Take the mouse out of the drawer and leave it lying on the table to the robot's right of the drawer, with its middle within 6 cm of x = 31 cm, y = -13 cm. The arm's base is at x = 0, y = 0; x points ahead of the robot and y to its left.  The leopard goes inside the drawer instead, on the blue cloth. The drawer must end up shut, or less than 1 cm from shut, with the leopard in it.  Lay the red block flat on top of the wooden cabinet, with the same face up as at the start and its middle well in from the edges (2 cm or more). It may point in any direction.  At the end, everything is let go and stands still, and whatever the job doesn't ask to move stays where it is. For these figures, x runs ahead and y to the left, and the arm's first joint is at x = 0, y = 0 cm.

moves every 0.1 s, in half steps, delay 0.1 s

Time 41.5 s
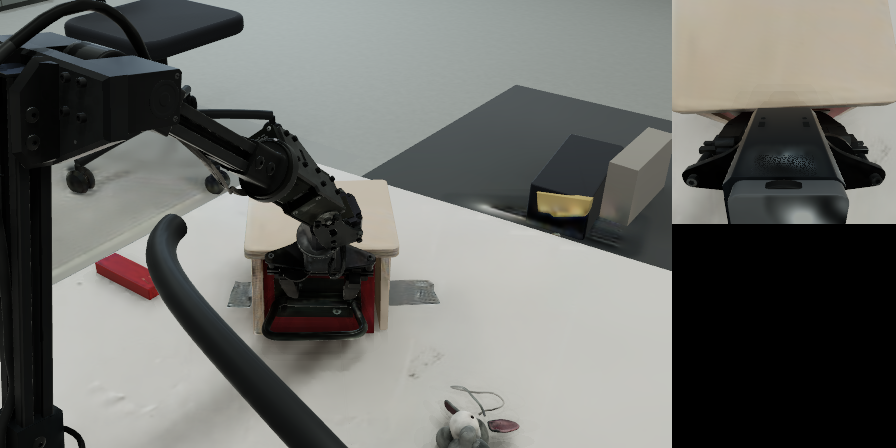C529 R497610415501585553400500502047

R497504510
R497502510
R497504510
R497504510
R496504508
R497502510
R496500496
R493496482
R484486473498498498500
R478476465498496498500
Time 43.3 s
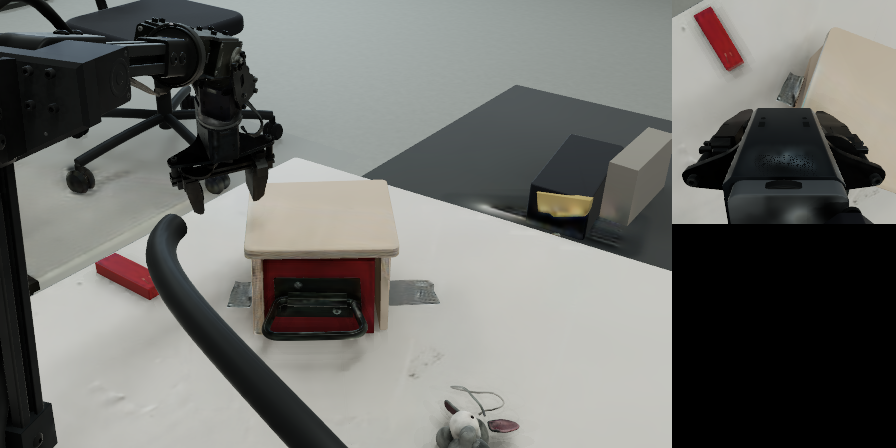C529 R472591427495595531409509458052

R403580548469454488500
R407584546471454488500
R418578539473460490500
R428574532475464491500
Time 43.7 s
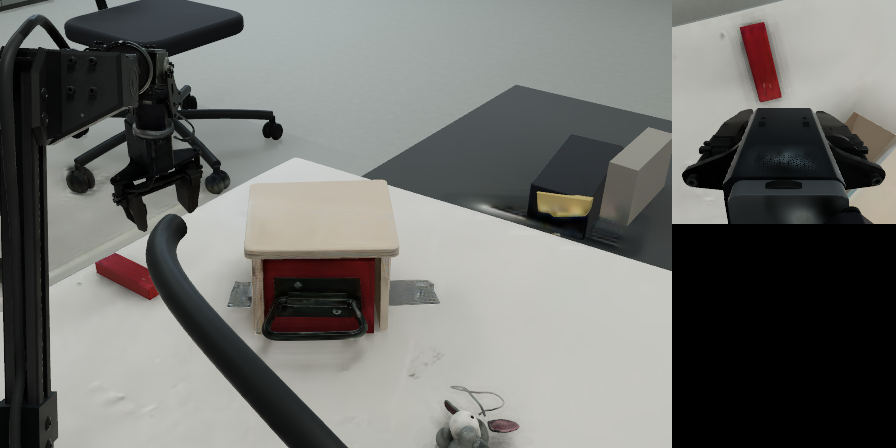C529 R454604438496599512426506433052

R449562523484474493500
R465556516488482495500
R484542505490490497500
R498532500494496498500
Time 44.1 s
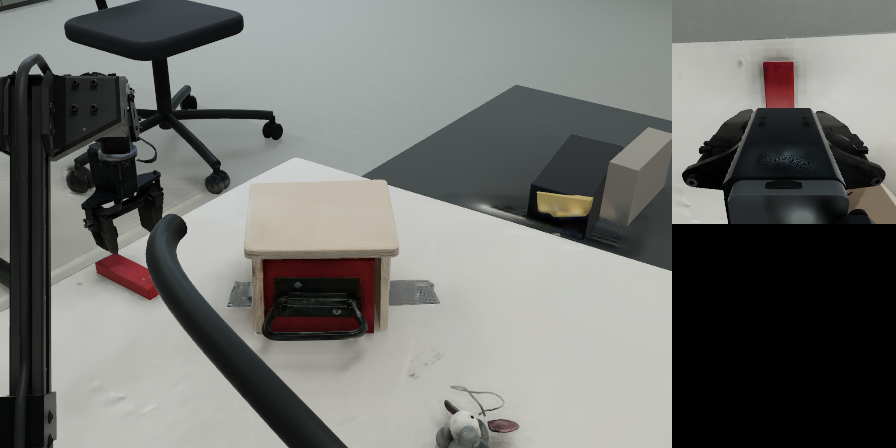C529 R444614443499600503437502422052

R504518496
R504508498
R504504498
R504504498
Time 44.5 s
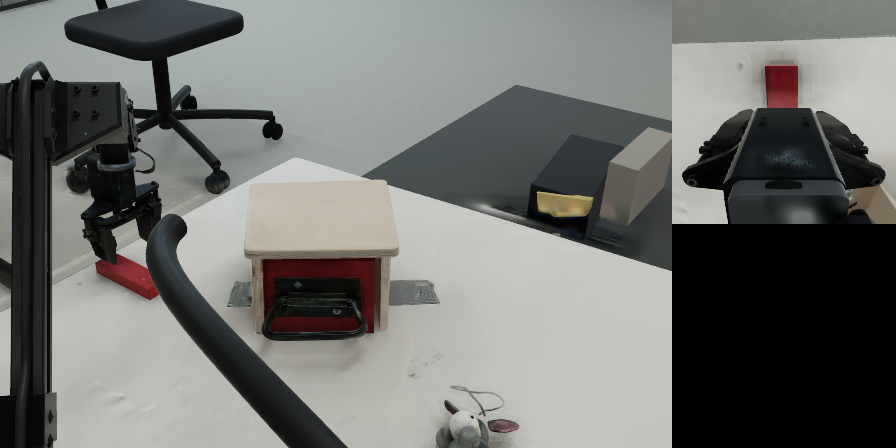C529 R444616443499600501438500422052

R504504498
R504504498
R504504498
R504504498
R504502498
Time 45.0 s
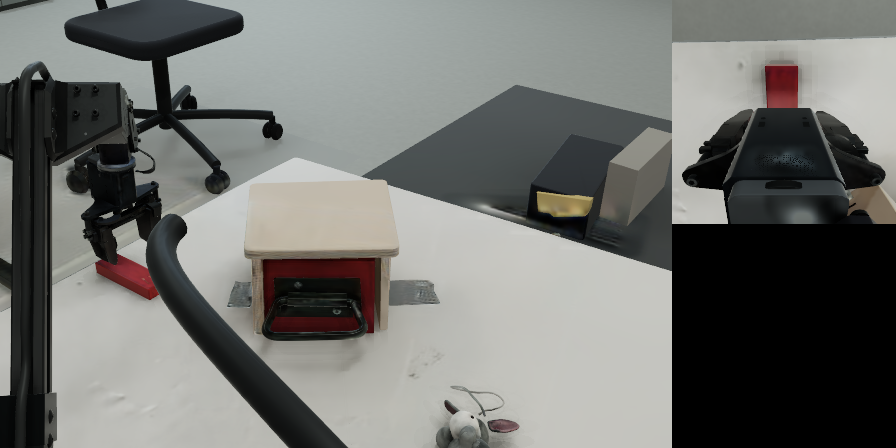C529 R444616443499600501439500421052

hold
R502514498
R500526496
R500536496
R502548492
R502538494
R502526494
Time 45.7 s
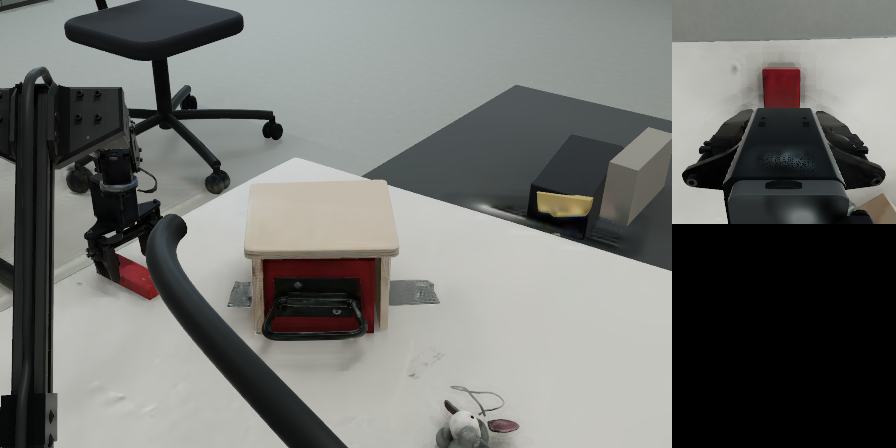C529 R444623443500600501439501421052

R502512498500500500460
R502506498500500500460
R502504500500500500463
R500504498500500500472
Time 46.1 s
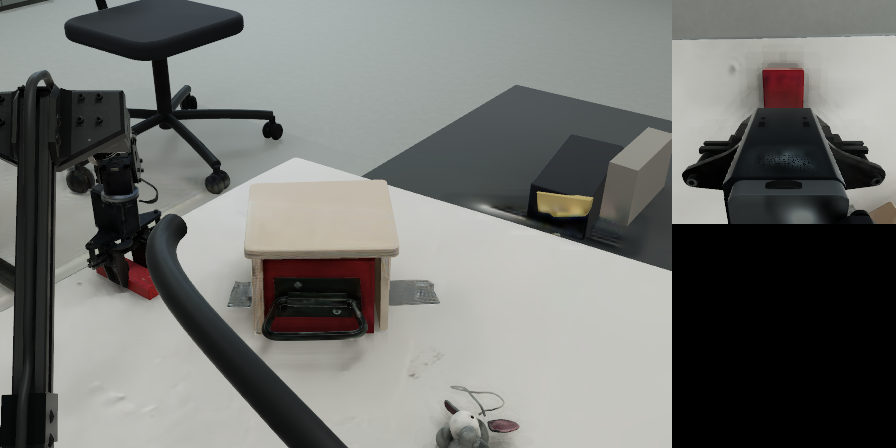C529 R444625443500600501439500421029

R500502498500500500472
R502502498500500500472
R500486500
R500468500
R500446502
R498428504
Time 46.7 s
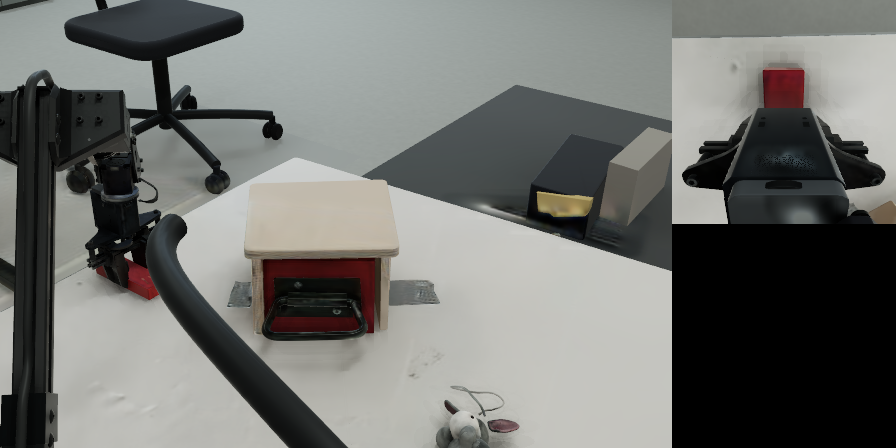C529 R444624442500600499439499421029

R498436508
R498452508506500502490
R498472504
R500482504
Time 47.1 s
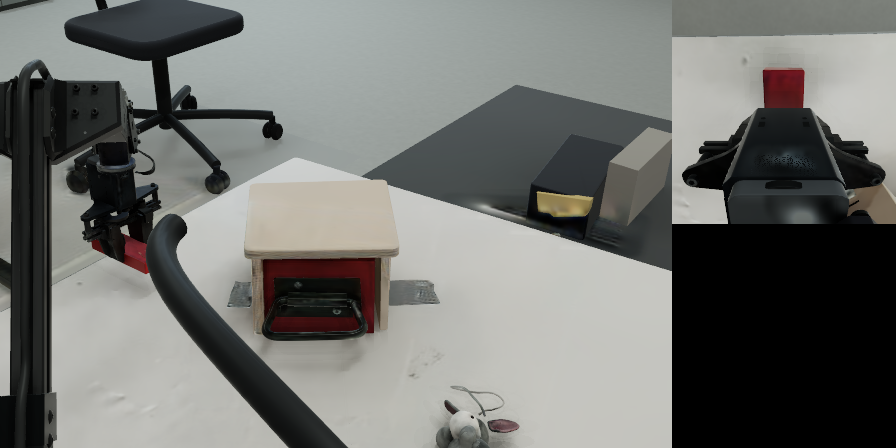C529 R444616442500600499439499421029

R500486504
R498486502
R498486502
R498486502
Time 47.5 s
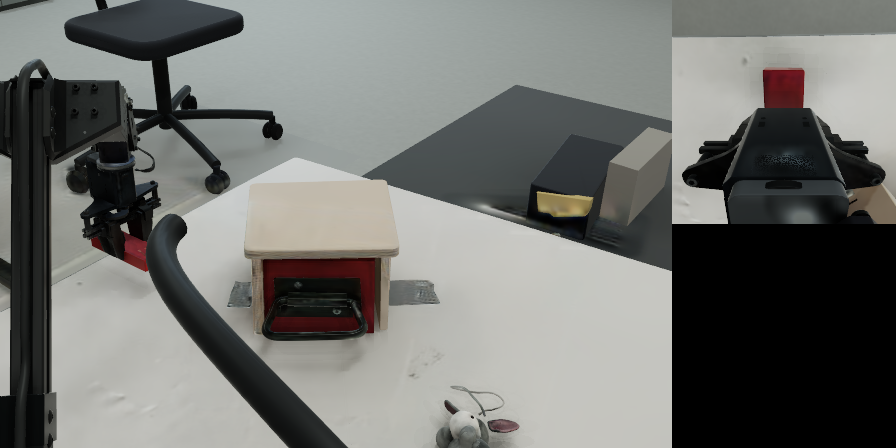C529 R444616442500600499439499421029

R498488502
R498494502
hold
hold
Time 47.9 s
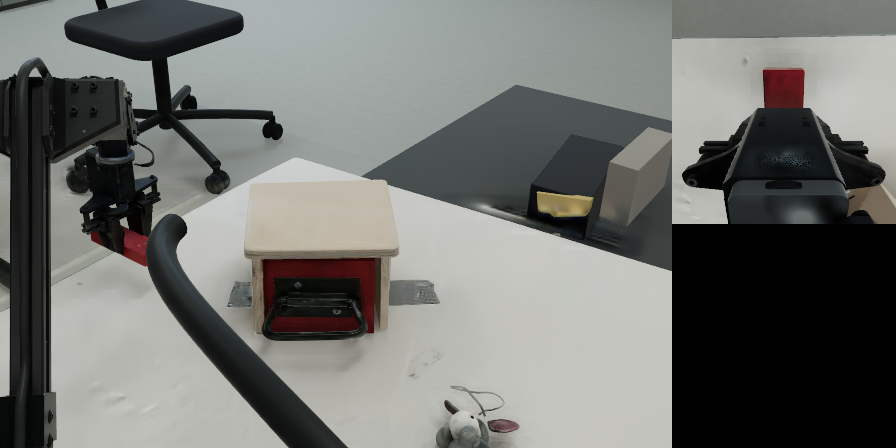C529 R444614443500600500439500421029

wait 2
R510490497
R520480495
R544452491
R569434486
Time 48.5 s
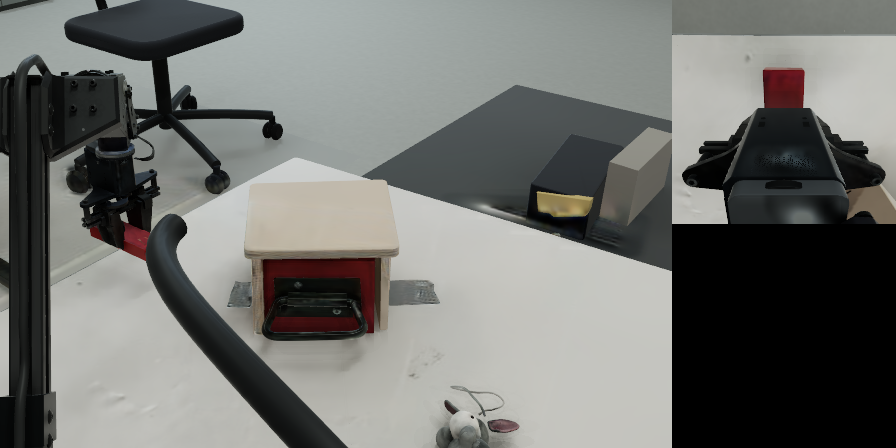C529 R445611442500600500441500419029

R595424482
R607422480502506500490
R619440477502506500490
R627454478502508500490
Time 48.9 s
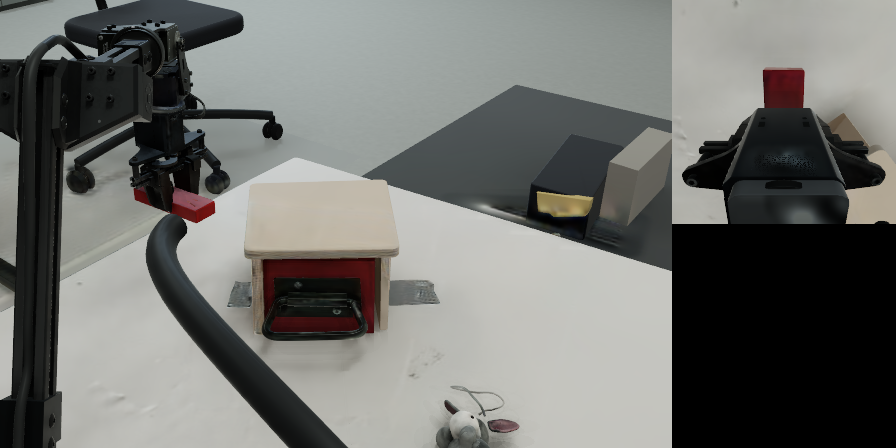C529 R462597438499600500442499418029

R633476474500508500490
R635494472502508500490
R619506473500508500490
R603512478500506500490
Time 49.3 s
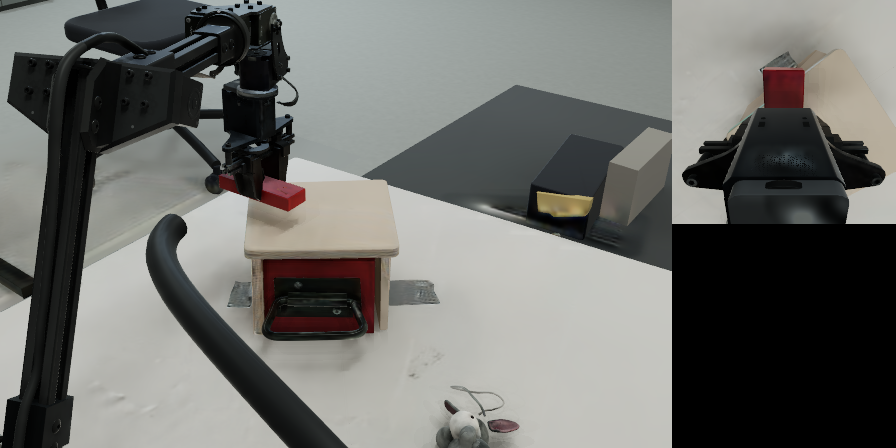C529 R485592433500600501442500419029

R567530484
R537548486
R515542491
R506536494
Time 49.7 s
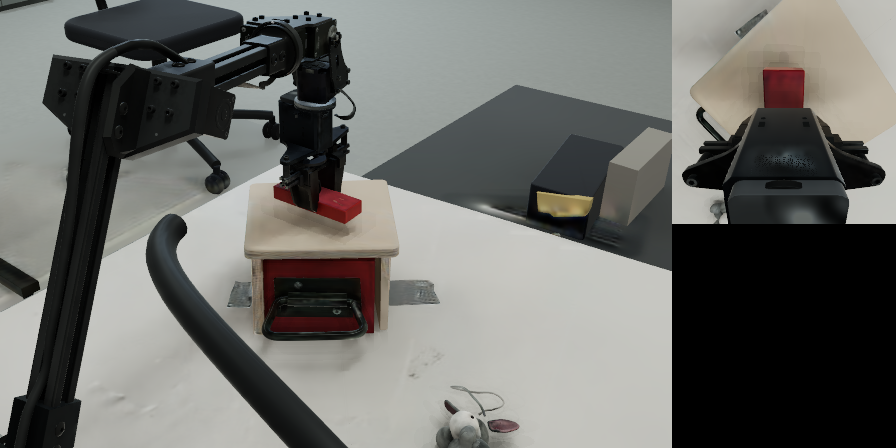C529 R497595431501600502440502420029

R504522496500502500520
R504512496500502500520
R504508498498502500516
R506510498
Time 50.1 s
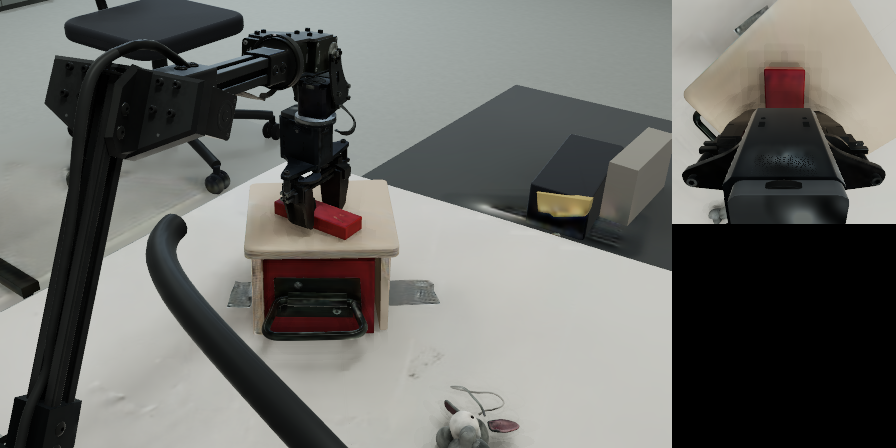C529 R497598431501600502440502420046

R504508498
R504508498
R504506498
R502504498
R502504500
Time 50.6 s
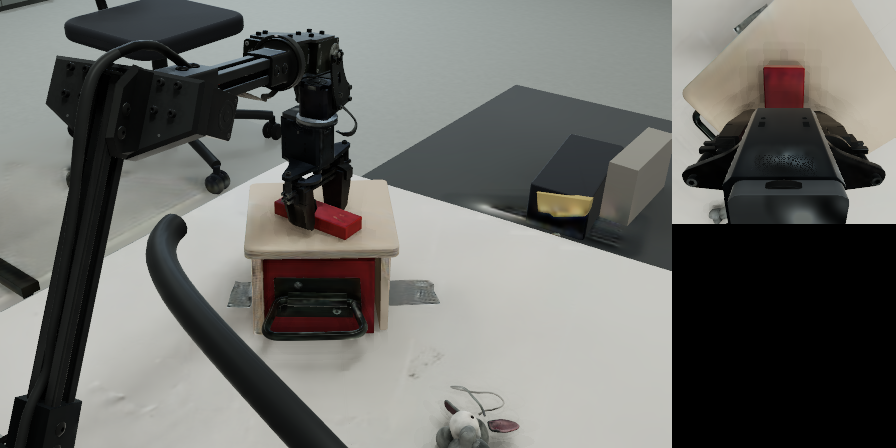C529 R497598430500600502440502420047

hold
hold
hold
hold
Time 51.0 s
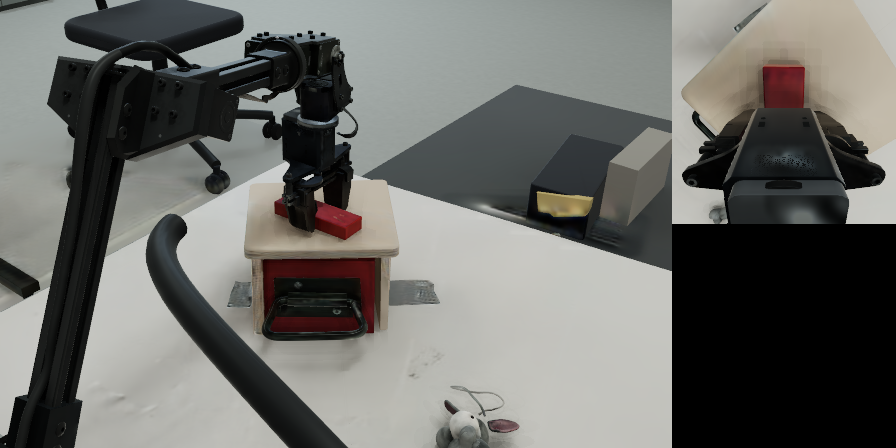C529 R497599430500600501440501420047

R500486500
R500474500
R500446496
R499422490
R500432466504500500507
R501450442504500500507
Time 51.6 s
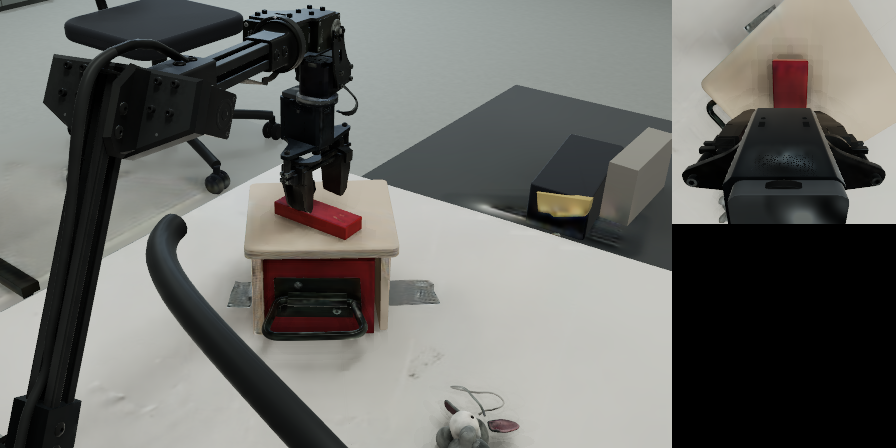C529 R497591429500600500440500420049

R502468434502502498505
R503480442
R502484460
R501486476
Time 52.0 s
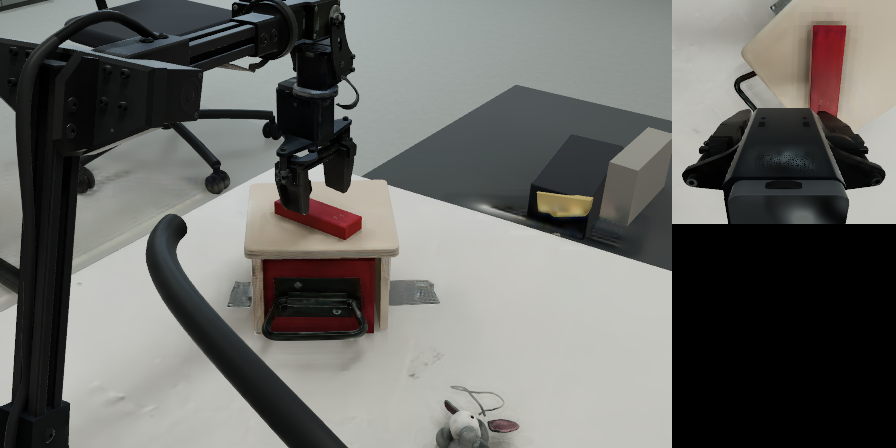C529 R497586417500600500439500421055

R499490490
R500494496
R500496498
R500496498
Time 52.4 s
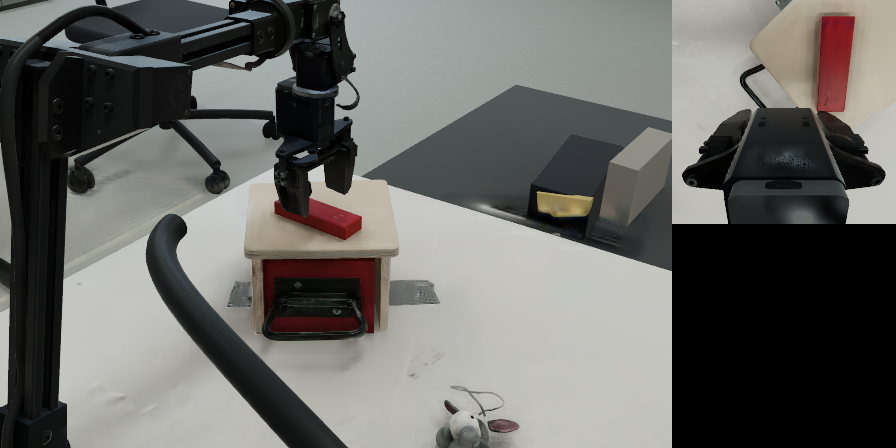C529 R497586415500600500439500421055

R500494498
R500494498
R500496498
hold
hold
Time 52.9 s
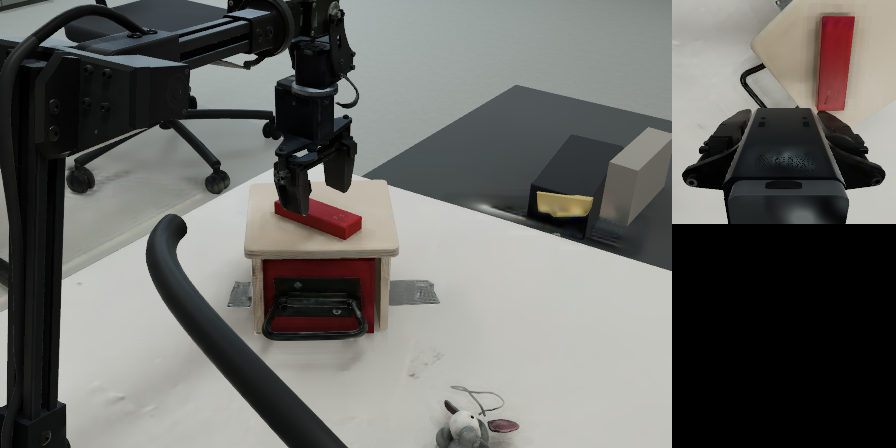C529 R497585415500600501439501421055

hold
hold
hold
hold
